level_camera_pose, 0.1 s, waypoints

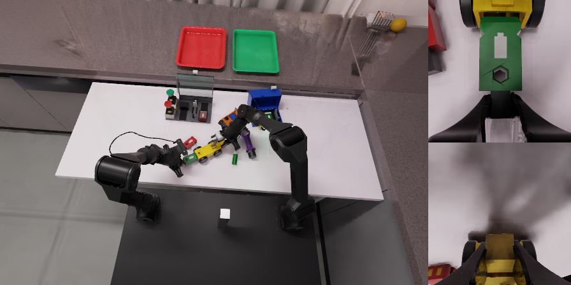R 60 963 485, -42 88 -22, 47 0 -88, 22. L -127 962 387, 37 91 21, 48 1 -88, 16. Camera 995, 2 89 46, 100 -2 0
R515741371458588478547500412022 L468741347537591521548501412016

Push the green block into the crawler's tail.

R516741372458588479546501411000 L468740347538590520547500412000
